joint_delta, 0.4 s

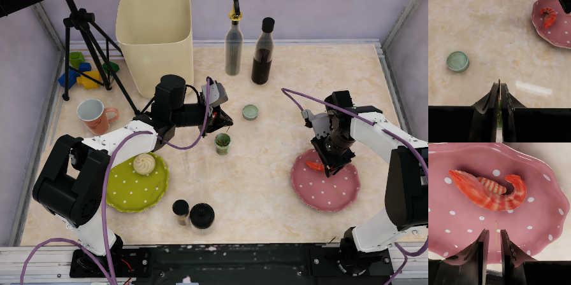R joints 6 90 53 -48 -2 -18, 241 -284 45, 7 5 -100, 41 -91 -1, 12. L joints -28 96 55 18 44 17, 338 -3 159, 24 -93 -29, -97 -26 2, 1. Camera -159 30 953, 48 1 -88, -1 -100 -1

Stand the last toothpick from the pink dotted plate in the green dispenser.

R497505498481511503499 L501498504498499502499
